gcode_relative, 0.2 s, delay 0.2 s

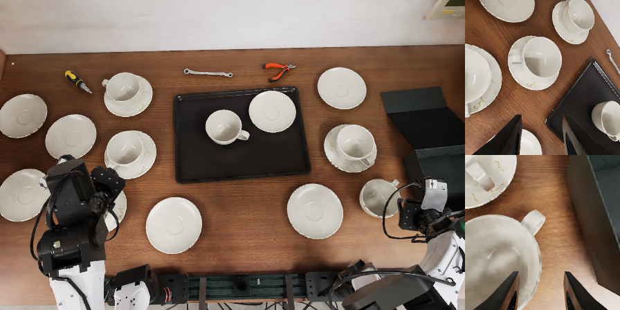R 195 -419 96, 58 -6 -81, -14 -99 -3, 36. L 237 308 240, 64 16 -75, 66 -61 43, 35. Camera 31 24 920, 35 1 -94, -2 -100 -1

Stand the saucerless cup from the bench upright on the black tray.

T1 G91 G1 X8.2 Y2.1 Z-14.6 A3.7 B-1.4 C1.1 S36.2
T2 G91 G1 X0.0 Y0.0 Z0.0 A0.0 B0.0 C0.0 S35.8
